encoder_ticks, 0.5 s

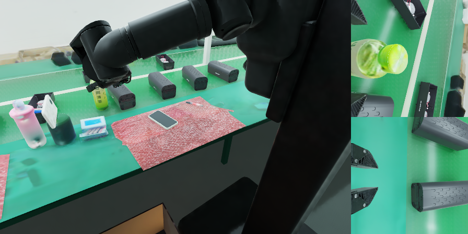R joints -18 -110 50 -145 -116 7 -40, 333 -346 163, 49 -2 -87, -4 -100 0, 34. L joints -54 64 -78 -91 94 -1 42, 611 431 123, 80 27 -53, 32 -95 1, 108. Camera -377 595 552, 70 -45 -55, -54 -84 0
1841,796,2616,401,723,2129,1596,34,1439,2776,1160,1011,3121,2036,2525,108

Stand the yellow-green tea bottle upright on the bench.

1841,796,2616,401,723,2129,1596,34,1443,2751,1185,1057,3112,2060,2505,108
